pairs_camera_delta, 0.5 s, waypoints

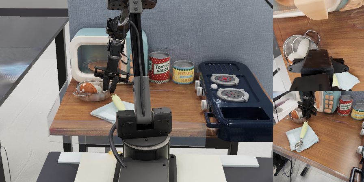R -76 -10 1212, -16 90 40, 98 20 -5, 8. Camera 495, 0 -92 -39

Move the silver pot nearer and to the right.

position x=+0 y=-29 z=-16 rotation rx=+0.2 ry=-0.5 rz=-0.8 grip=-8
